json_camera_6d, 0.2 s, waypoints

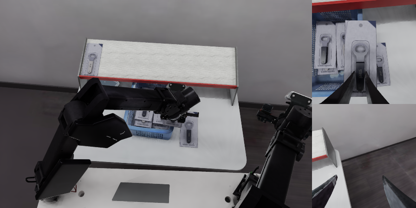R 426 35 867, 38 -34 86, 89 39 -24, 88. L 68 39 981, 10 10 99, 98 14 -12, 20. Camera 943, 1 -55 -83
{"right": {"position": [0.426, 0.035, 0.867], "rotation": [0.253, -0.856, -0.450, 0.888, 0.390, -0.242], "gripper": 0.088}, "left": {"position": [0.068, 0.039, 0.981], "rotation": [0.155, -0.984, 0.086, 0.982, 0.144, -0.119], "gripper": 0.020}}

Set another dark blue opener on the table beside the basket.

{"right": {"position": [0.426, 0.035, 0.867], "rotation": [0.254, -0.857, -0.449, 0.888, 0.391, -0.243], "gripper": 0.088}, "left": {"position": [0.108, 0.058, 0.975], "rotation": [0.143, -0.987, 0.076, 0.985, 0.135, -0.103], "gripper": 0.000}}
